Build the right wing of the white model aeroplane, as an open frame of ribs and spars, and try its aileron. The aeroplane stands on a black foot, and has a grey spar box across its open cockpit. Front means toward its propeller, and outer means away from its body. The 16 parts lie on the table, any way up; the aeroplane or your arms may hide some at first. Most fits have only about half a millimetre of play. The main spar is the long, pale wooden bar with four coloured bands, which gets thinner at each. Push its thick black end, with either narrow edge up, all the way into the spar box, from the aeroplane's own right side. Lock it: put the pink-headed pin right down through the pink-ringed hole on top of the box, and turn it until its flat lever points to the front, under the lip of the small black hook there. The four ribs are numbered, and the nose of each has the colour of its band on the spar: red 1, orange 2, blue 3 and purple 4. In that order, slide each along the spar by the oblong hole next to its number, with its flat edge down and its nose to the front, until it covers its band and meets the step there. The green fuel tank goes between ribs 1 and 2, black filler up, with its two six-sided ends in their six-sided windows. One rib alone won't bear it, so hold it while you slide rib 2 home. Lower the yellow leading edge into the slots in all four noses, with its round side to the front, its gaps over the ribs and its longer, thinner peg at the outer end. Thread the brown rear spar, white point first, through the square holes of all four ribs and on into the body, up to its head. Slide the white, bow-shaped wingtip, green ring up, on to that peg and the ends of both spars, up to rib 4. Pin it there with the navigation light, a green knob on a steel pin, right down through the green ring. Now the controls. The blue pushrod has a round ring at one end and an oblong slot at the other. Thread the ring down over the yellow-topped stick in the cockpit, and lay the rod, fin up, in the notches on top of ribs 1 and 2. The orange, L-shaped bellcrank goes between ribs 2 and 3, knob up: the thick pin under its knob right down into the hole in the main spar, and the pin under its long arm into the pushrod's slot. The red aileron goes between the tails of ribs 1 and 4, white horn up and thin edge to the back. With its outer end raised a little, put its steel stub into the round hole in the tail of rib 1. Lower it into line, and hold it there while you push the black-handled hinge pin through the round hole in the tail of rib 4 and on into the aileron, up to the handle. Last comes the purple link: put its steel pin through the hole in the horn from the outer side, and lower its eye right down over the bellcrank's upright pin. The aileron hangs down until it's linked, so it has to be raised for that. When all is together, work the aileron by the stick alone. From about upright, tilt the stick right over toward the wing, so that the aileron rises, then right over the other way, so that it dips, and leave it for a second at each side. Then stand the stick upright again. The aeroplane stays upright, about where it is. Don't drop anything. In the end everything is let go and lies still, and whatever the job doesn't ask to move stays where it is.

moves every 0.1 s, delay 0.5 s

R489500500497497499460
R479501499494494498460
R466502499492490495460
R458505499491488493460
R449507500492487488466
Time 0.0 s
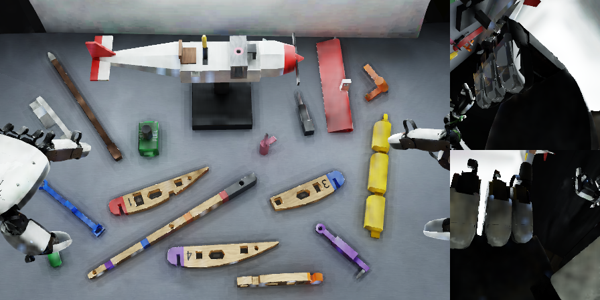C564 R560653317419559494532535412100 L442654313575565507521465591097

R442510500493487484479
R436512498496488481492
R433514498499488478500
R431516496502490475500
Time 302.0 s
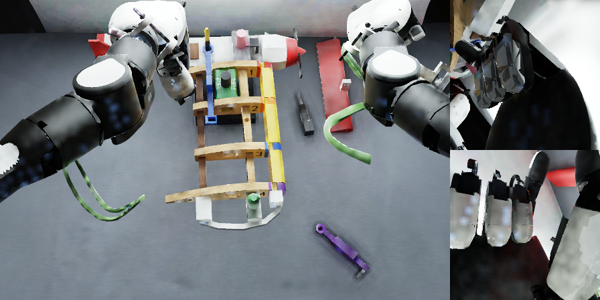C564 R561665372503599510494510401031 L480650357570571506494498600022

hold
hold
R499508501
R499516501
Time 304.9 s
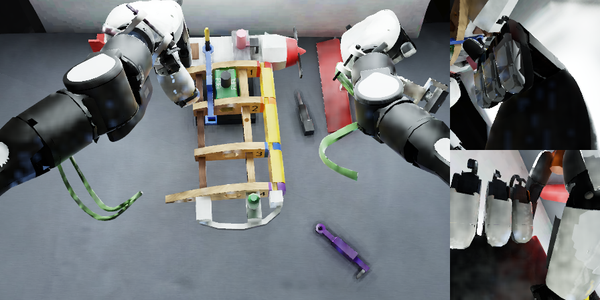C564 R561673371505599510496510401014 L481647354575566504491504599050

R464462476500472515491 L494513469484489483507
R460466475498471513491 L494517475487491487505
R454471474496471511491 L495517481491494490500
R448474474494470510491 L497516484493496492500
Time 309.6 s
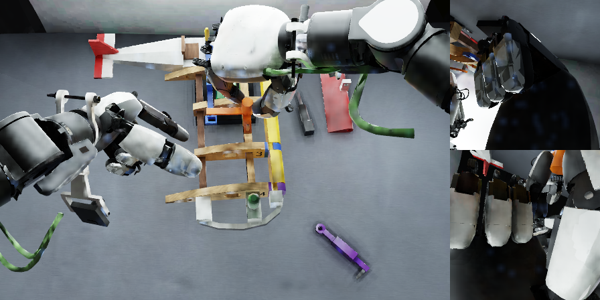C564 R503645343475588460586501449014 L480652326598516512480560577087

R499504500
R499504500
R499503500
R499502500
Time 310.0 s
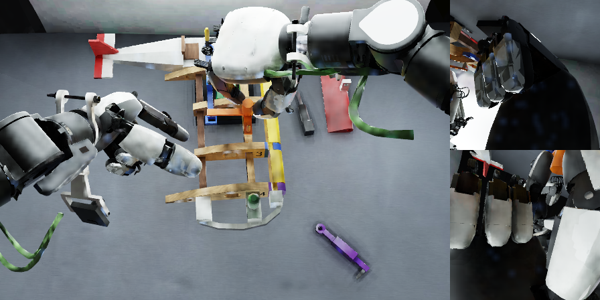C564 R504646343475588460586501449014 L480652326598516512480560577087

R499502500
hold
hold
hold
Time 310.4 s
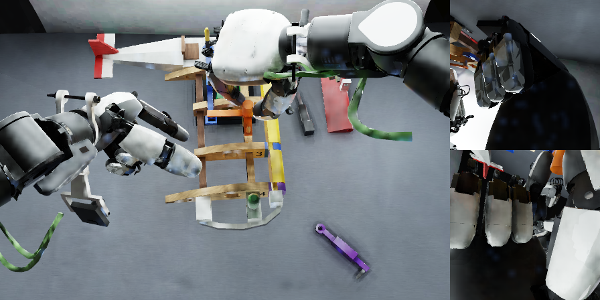C564 R504647343475588460586501449013 L480652326598516512480560577087

hold
R500501500499501500491
R500502500
R500503500
R500503500
R500502500
R500502500
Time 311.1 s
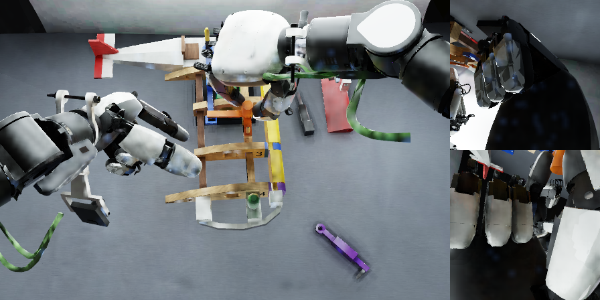C564 R503648344475588460586501449013 L480652326598516512480560577088

R500502500
R500503500
R500502500
R500502500
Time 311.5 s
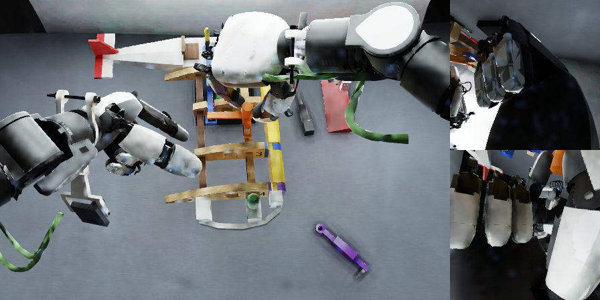C564 R503649344475588459586501449013 L480652326598516512480560577088

hold
hold
hold
hold
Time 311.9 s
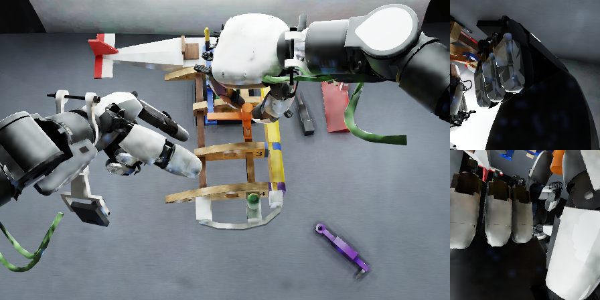C564 R503650344475588459586501449013 L480652326598516512480560577088

R500501500
hold
R500502500
R500503500
R500503500
R500503500
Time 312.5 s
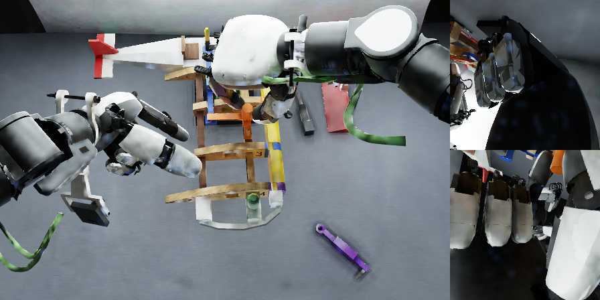C564 R503650344475588459586501449013 L480652326598516512480560577088

hold
hold
hold
hold
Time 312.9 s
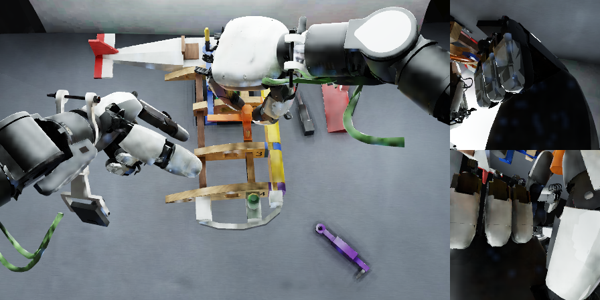C564 R503651344475588459586501449013 L480652326598516512480560577088

R499501499500500500519
R500501499500500500519
R500501499500500500513
R500499499499500500509
